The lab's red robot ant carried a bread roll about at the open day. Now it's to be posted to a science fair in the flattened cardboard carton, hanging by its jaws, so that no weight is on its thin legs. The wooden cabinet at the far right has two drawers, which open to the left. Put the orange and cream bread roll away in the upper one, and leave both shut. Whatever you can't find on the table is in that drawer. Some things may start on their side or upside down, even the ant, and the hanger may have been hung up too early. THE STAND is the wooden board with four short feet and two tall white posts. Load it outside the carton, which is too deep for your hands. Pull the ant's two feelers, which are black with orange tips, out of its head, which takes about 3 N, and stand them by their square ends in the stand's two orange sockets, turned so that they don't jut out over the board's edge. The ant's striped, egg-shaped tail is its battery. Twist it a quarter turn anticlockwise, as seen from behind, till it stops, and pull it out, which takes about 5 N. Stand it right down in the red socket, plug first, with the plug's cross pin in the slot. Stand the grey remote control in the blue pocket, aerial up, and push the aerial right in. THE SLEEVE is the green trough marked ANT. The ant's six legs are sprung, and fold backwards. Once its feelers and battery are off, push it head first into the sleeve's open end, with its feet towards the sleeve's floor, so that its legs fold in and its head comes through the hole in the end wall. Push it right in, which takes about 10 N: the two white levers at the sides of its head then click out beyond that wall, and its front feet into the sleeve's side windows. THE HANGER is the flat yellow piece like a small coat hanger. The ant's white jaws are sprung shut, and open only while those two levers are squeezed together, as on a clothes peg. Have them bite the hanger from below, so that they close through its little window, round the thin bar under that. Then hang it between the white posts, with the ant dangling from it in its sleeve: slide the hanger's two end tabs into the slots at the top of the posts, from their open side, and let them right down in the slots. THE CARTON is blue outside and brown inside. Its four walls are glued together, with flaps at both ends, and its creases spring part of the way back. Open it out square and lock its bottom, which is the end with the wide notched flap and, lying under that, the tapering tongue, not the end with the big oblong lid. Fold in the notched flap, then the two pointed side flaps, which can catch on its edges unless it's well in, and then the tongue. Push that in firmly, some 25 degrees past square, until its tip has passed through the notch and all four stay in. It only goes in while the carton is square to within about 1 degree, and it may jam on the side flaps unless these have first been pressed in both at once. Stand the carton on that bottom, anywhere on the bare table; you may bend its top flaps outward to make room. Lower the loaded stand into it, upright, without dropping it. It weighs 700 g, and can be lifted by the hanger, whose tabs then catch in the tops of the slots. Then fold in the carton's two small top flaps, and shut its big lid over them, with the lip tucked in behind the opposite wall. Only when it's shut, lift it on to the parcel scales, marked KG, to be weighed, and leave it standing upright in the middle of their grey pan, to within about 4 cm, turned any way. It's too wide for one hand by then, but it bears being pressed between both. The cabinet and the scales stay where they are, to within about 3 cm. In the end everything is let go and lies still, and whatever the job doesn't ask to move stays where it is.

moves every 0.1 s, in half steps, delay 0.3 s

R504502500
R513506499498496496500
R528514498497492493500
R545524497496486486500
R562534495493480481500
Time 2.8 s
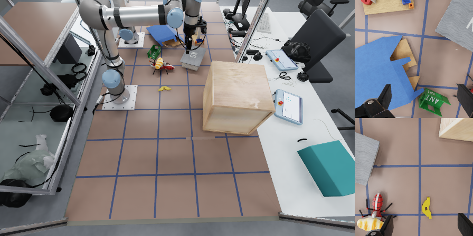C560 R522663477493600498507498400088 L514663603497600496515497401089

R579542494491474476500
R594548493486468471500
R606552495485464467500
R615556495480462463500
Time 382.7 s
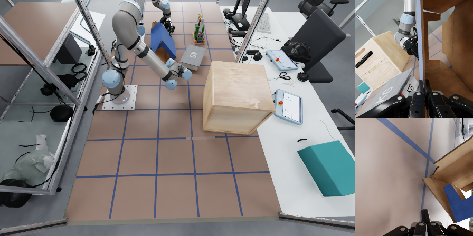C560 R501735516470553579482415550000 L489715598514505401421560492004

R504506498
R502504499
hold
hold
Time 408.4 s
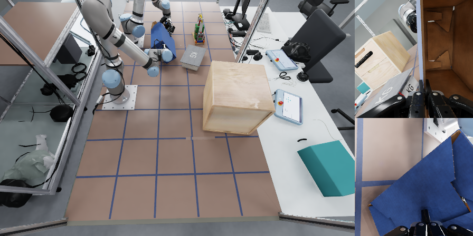C560 R479713541486553583492415553000 L489715598514505401421560492004

R508472461
R509472458
R509472458
R509472458
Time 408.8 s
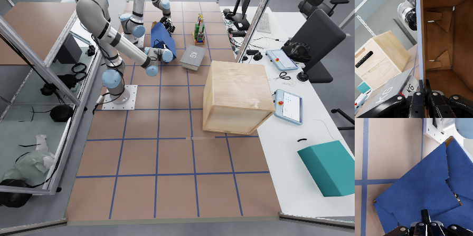C560 R480710536485553583492415553000 L490715598514505401421560492004

R507472459
R508472461
R506478471
R504486480
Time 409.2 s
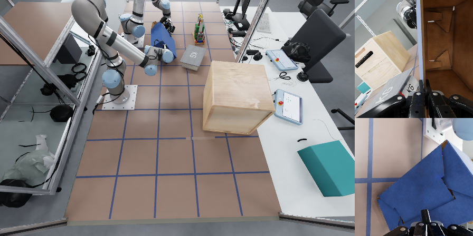C560 R481707531485553583492415553000 L490715598514505401421560492004

R504490489
R502494495
R504496498
hold
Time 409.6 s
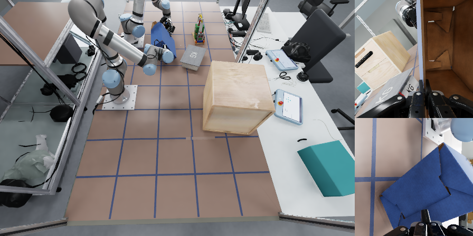C560 R481705527485553583492415552000 L490715598514505401421560492004

hold
hold
hold
hold
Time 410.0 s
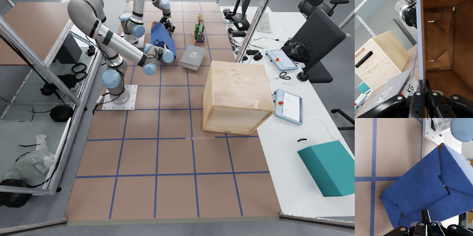C560 R482704526486553583491415552000 L489715598514505401421560492004

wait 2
L500488496501504497497
L499478494503508492497
L498466490503512488497
L498458490504516485497
L497454488505518482497
L498464492504514485497
L498462490504516485497
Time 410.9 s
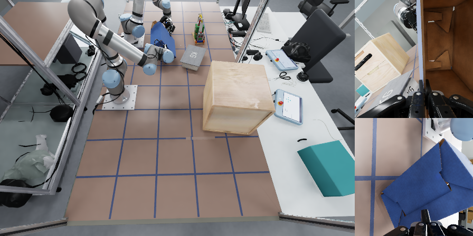C560 R482704527486553583491415552000 L489712597511505401422562495004

L498462490503516483497
L497458488505518482497
L497454488506520480497
L498462490505518482497
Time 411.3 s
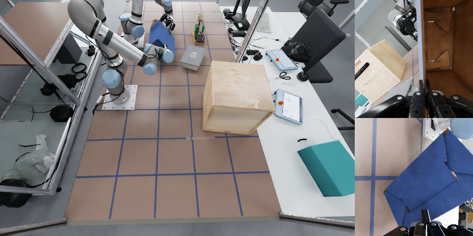C560 R482704527486553583491415552000 L489708596505506400426567501004

L496462486505524478497
L494464483507530472497
L494470483506526475497
L493470481508530470497
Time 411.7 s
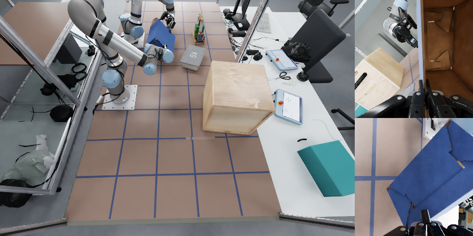C560 R482704527486553583491415552000 L489703594498508400432573508004

L492468479509534467497
L494472483507528472497
L495470480508532470497
L494468478509534467497
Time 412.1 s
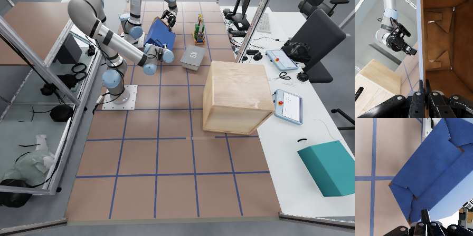C560 R482704527486553583491415552000 L488699592487512401441579517004

L496474482507530472497
L495470480507532468497
L495468480508536465497
L494474483507530472497
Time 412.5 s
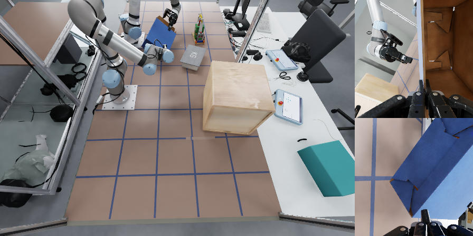C560 R482704527486553583491415552000 L487696590476517404455585527004

L493472481508532470497
L492470479509534467497
L494474483507528472497
L496472482507532468497
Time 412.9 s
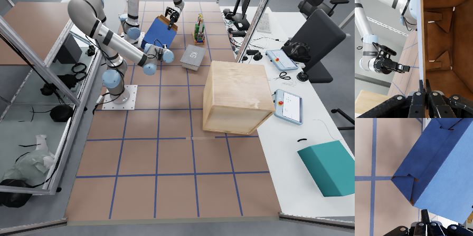C560 R482704527486553583491415552000 L486692587466524409470589534004

L495470480508536465497
L496468478508540461497
L494466474511544457497
L494466474510546456497
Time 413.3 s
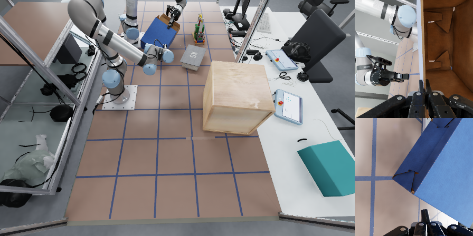C560 R482704527486553583491415552000 L485689585458531415486591540004

L494466472512548455497
L494468472512548455497
L494470474512548455497
L494472474512548455497
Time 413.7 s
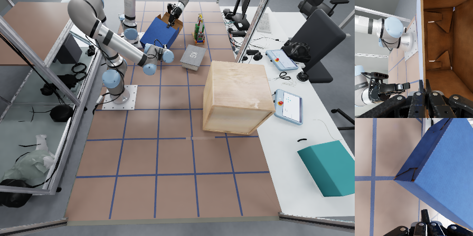C560 R482704527486553583491415552000 L485686582450542424509589544004

L496474473511548453497
L496472473511548453497
L496470473511548453497
L496466473511548453497
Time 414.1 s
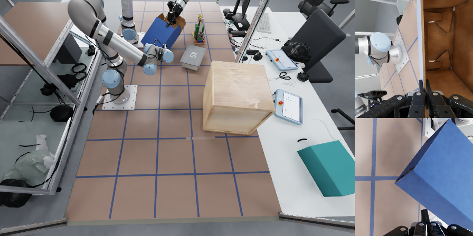C560 R482704527486553583491415552000 L484682579445555437534583544004

L496464473512548455497
L496466473512548455497
L496468473512548455497
L498474472510548456497
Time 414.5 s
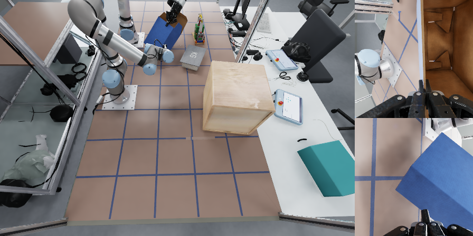C560 R482704527486553583491415552000 L483679576446569451557572538004

L498478472509548454497
L498486472509548454497
L498492472511548453497
L495502471512548455497
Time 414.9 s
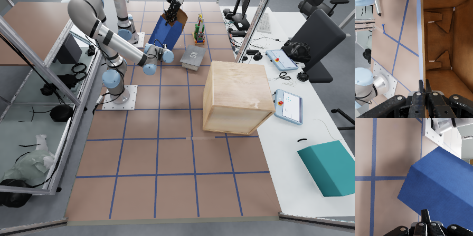C560 R482704527486553583491415552000 L482676572451580465576558528004

L497508470512548455497
L496512473511544457497
L497516475508540461497
L499518478508536465497
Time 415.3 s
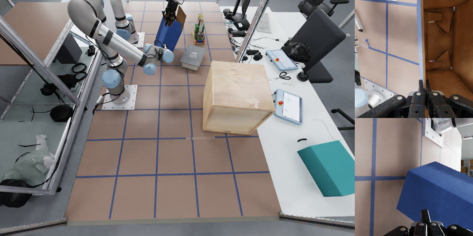C560 R482704527486553583491415552000 L482675569462590478590541513004

L498518481506530471497
L499518485506526475497
L500518487505522478497
L499516489504520480497
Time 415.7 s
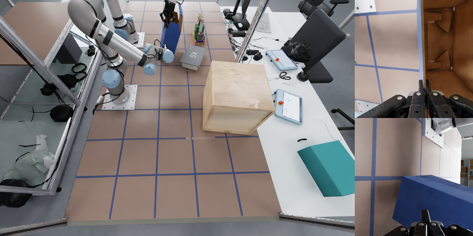C560 R482704527486553583491415552000 L482677566475596487597525498004

L499516489503518483497
L500514491504516485497
L499510494504512489497
L499508494502510490497
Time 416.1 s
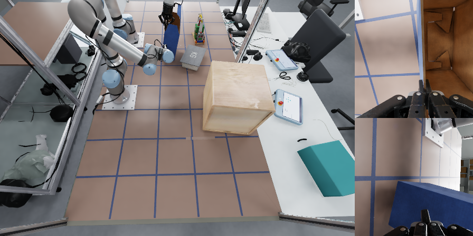C560 R482704527486553583491415552000 L482679564483598491598516489004

L499508494503508492497
L500508496503508492497
L500508496501508493497
L500508496501508493497
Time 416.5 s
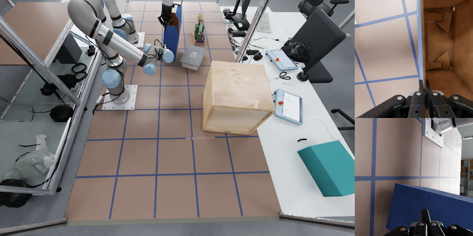C560 R482704527486553583491415552000 L481680563487599494598512484004

L500506496501508493497
L500506496501506493497
L500506496501506493497
L500506496501506493497
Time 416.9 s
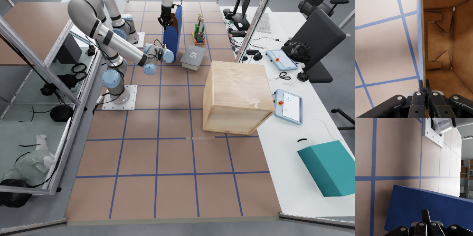C560 R482704527486553583491415552000 L481682563490599495598509481004

L500506496501506493497
L500506496501506493497
L500506496501506493497
L500506496501506493497
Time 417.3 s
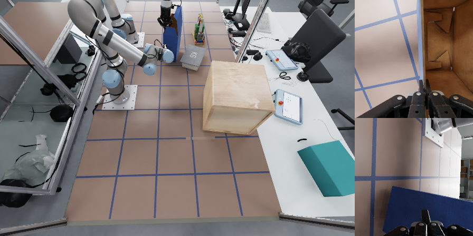C560 R482704527486553583491415552000 L481682562493600495597506478004

L500506496501508493497
L499504498502506495497
hold
hold
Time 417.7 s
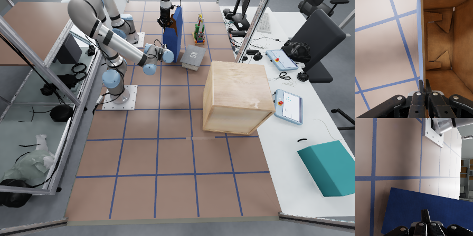C560 R482704527486553583491415552000 L481683562495600496597504476004

hold
hold
hold
hold
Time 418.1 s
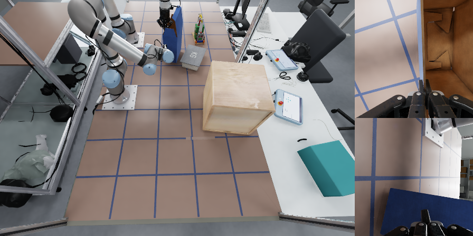C560 R482704527486553583491415552000 L481684562497600497597502474004

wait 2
L500504500
L500510500
L500512500
L500516500
L500516500
L500516500
L500514500
L500514500
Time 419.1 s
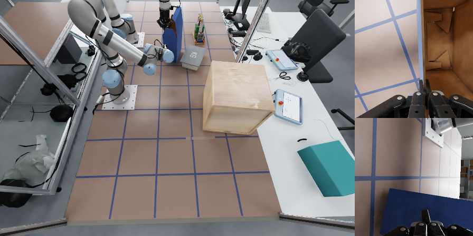C560 R482704527486553583491415552000 L481685562497600497596502474004

L500512500
L500512500
L500512500
L500512500
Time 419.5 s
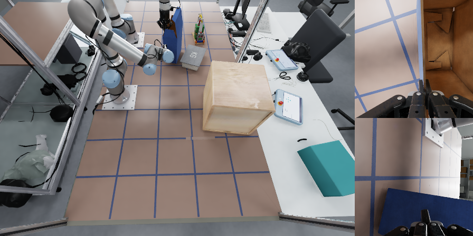C560 R482704527486553583491415552000 L481686562497600497596502474004

L500510500
L500508500
L500508500
L500510500
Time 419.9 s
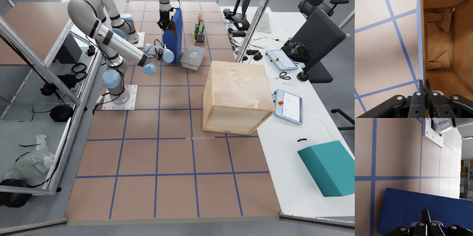C560 R482704527486553583491415552000 L481687562497600497596502474004

L500510500
L500510500
L500508500
L500506500
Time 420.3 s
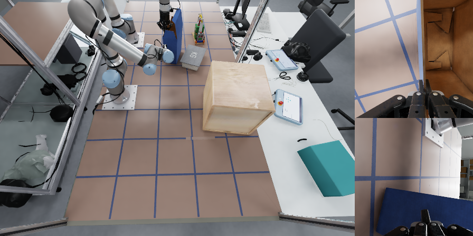C560 R482704527486553583491415552000 L481688562497600497596502474004

L500504500
hold
hold
hold
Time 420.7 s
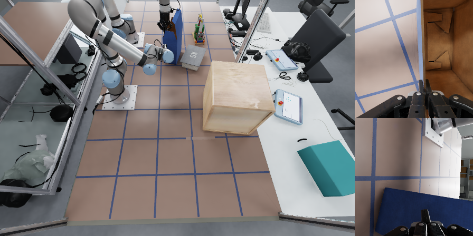C560 R482704527486553583491415552000 L481689562497600497596502474004

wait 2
R504490503497496495500
R509480505495492489500
R514470507491488486500
R518464509490484483500
R515466508491486485500
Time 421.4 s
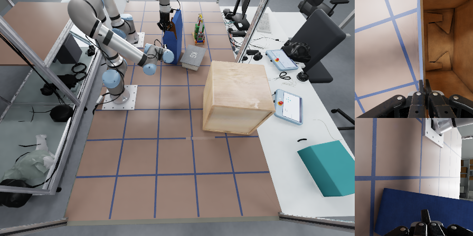C560 R482704527486553583491415553000 L481690562497600497596502474004

R515464508490484483500
R515462508490484483500
R516460510490484483500
R516458510490482483500
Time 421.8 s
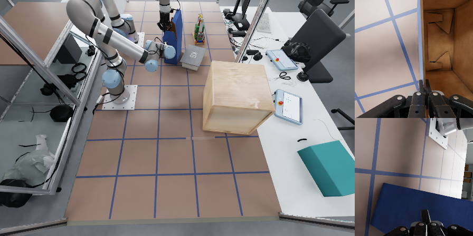C560 R484700527485557580483418555000 L481690562497600497596502474004

R514458511492482482500
R514456511492482482500
R512456512492484482500
R512454512490484483500
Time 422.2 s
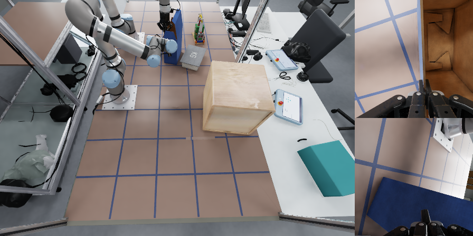C560 R486695529484562577473422557000 L481690562497600497596502474004

R510454511490484483500
R510454511490484483500
R509462509493486486500
R507462510493486486500
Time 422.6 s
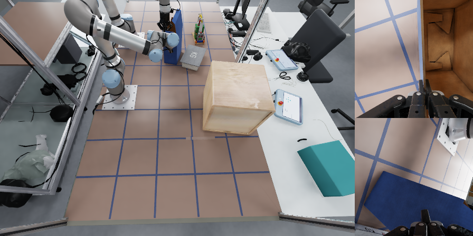C560 R487690530483566573464427557000 L481690562497600497596502474004

R507462510493486486500
R507458510492486484500
R507456510492486484500
R507454510492484482500
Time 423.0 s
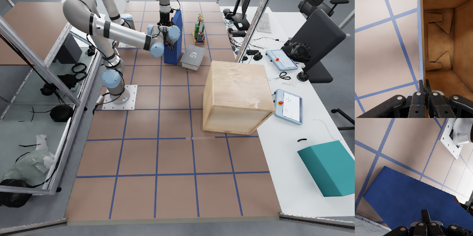C560 R488685531483569570455431557000 L481690562497600497596502474004

R506458508492486484500
R504458509492486484500
R504458509491486486500
R502456510491486485500
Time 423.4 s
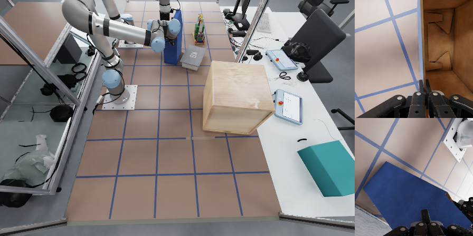C560 R489680532484573567448436557000 L481690562497600497596502474004

R503454512492486484500
R503452512492486484500
R502456510493486486500
R502456510493486486500
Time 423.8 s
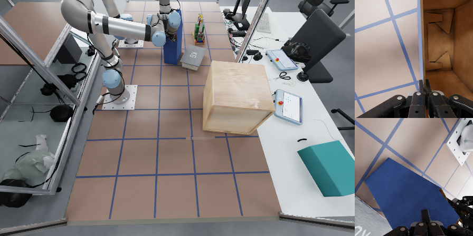C560 R490675533485576563440442555000 L481690562497600497596502474004

R502456510492486484500
R502454510492486484500
R501452511492486484500
R501452511492484484500
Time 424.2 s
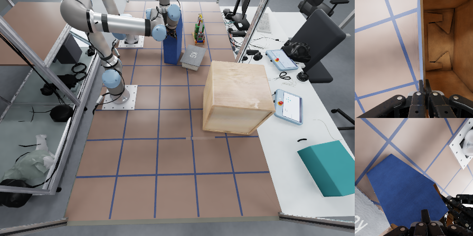C560 R490670534486579560434447553000 L481690562497600497596502474004

R500456509492486484500
R500456509492486484500
R500456509492486484500
R500454509492484484500
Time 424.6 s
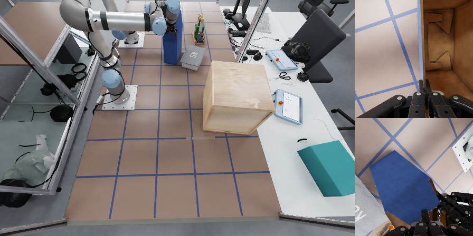C560 R491664536488581557427454551000 L481690562497600497596502474004

R500452509492484482500
R500450509492484482500
R501460506493486486500
R501460506492486484500
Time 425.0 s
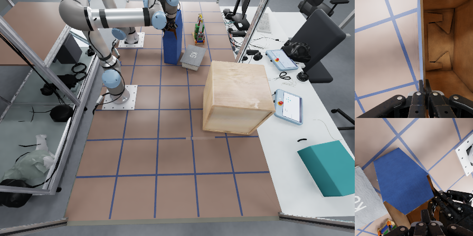C560 R491659537490584554421460548000 L481690562497600497596502474004

R502460508492486484500
R502456508492484482500
R502454510491482480500
R503460507492484482500
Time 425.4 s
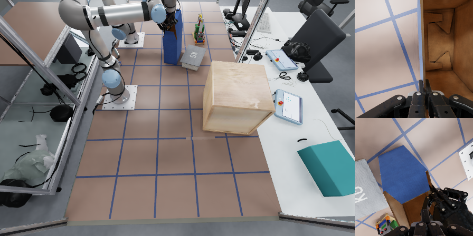C560 R491654538493586550416468544000 L481690562497600497596502474004

R506460508489482481500
R509460509488480479500
R511458510487478477500
R511464510488480479500
